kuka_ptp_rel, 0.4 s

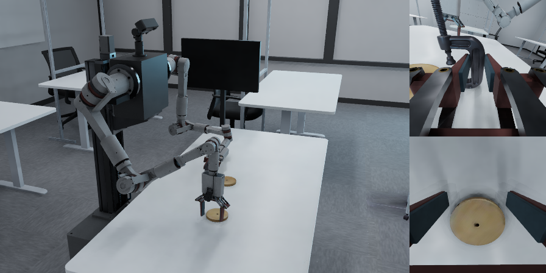R joints 133 -76 -97 -80 13 122 101, 503 -375 17, 0 -7 -100, -99 14 -1, 78. L joints -84 -85 116 -104 -82 66 69, 354 -9 61, -2 -99 -11, -98 0 19, 21. Camera 954 -1671 865, -33 88 -34, 94 35 0

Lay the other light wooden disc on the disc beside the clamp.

R: PTP_REL {A1 -0.70, A2 -0.05, A3 -0.12, A4 0.67, A5 -0.08, A6 -1.35, A7 0.00}
R: GRIP(78.0)
L: GRIP(0.0)
